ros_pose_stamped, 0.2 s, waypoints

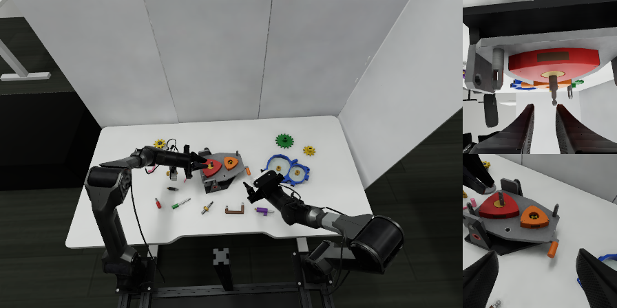R 276 -118 160, 77 46 -44, 56 -82 11, 72. L 378 77 110, 14 -84 -53, 99 14 4, 20. Camera -154 -43 970, 56 1 -83, -2 -100 -2
right_pose: {position: {x: 0.2765, y: -0.1183, z: 0.1600}, orientation: {x: -0.802, y: -0.279, z: -0.516, w: 0.110}}
right_gripper: {position: 0.0724}
left_pose: {position: {x: 0.3784, y: 0.0770, z: 0.1103}, orientation: {x: 0.582, y: 0.653, z: -0.304, w: 0.379}}
left_gripper: {position: 0.0198}

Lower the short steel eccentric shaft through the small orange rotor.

right_pose: {position: {x: 0.2765, y: -0.1183, z: 0.1599}, orientation: {x: -0.802, y: -0.280, z: -0.516, w: 0.110}}
right_gripper: {position: 0.0723}
left_pose: {position: {x: 0.3266, y: 0.0488, z: 0.1319}, orientation: {x: 0.718, y: 0.530, z: -0.266, w: 0.364}}
left_gripper: {position: 0.0199}
